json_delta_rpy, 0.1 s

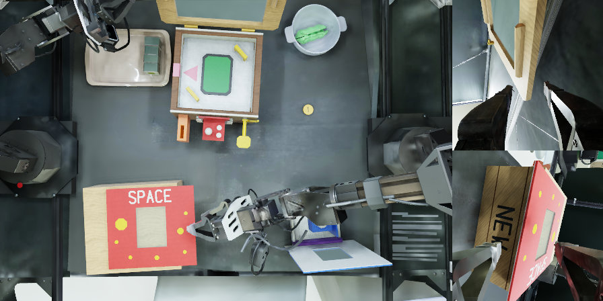R -152 57 130, -26 84 -47, -22 42 88, 58. L 319 164 280, 36 -92 16, 91 31 -28, 35. Camera -10 6 886, 3 -2 -100, -1 -100 2

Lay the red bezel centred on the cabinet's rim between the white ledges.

{"right": {"position": {"x": -0.3, "y": 0.8, "z": -0.5}, "rotation": {"roll": 2.8, "pitch": 1.1, "yaw": 0.3}, "grip": 0.81}, "left": {"grip": 0.55}}
